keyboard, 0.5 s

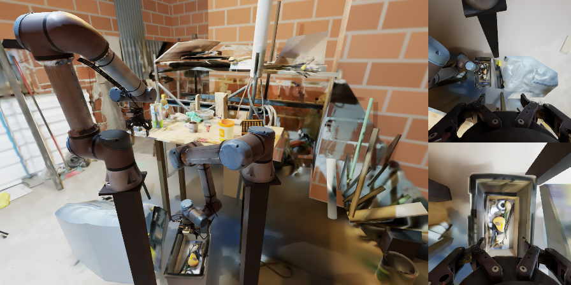R -171 1149 1033, 1 100 9, -100 0 9, 87. L -444 441 1147, 0 100 0, -100 0 10, 87. Camera 1443, 0 39 92, 100 1 0

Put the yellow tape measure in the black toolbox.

R> d4 r68 s5 L> x1
